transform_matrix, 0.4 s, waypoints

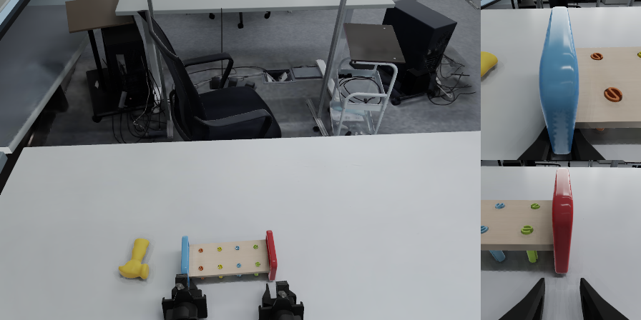R 424 -143 30, 94 4 -35, 4 -100 0, 33. L 456 78 18, 94 3 -34, 3 -100 0, 15. Camera 38 -31 910, 69 -4 -73, -5 -100 1
right matrix: 0.345 0.041 0.938 0.424 0.018 -0.999 0.037 -0.143 0.939 0.004 -0.345 0.030; gripper: 0.033
left matrix: 0.339 0.031 0.940 0.456 0.007 -1.000 0.030 0.078 0.941 -0.004 -0.339 0.018; gripper: 0.015

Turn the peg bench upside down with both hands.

right matrix: 0.342 0.047 0.939 0.468 0.018 -0.999 0.043 -0.142 0.939 0.002 -0.343 0.022; gripper: 0.034
left matrix: 0.340 0.030 0.940 0.456 0.007 -1.000 0.029 0.078 0.941 -0.003 -0.340 0.018; gripper: 0.013
